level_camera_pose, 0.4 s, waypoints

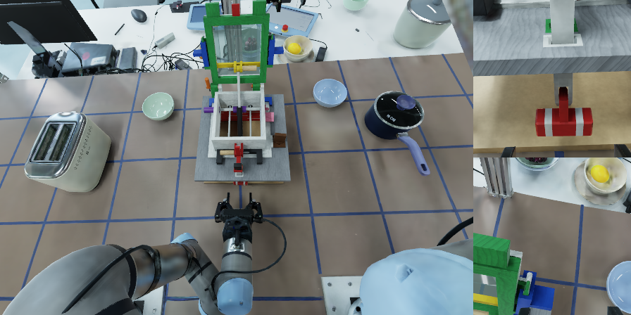R 104 316 528, 4 90 43, 98 -13 17, 53. L -30 705 183, 1 49 87, 100 0 -2, 66. Camera 795, -5 91 41, 100 6 0
R526579382504590543598487517053 L492676296501549587600500498066

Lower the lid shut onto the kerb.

R509576389501587550600500498052 L492676296502549587600500498066
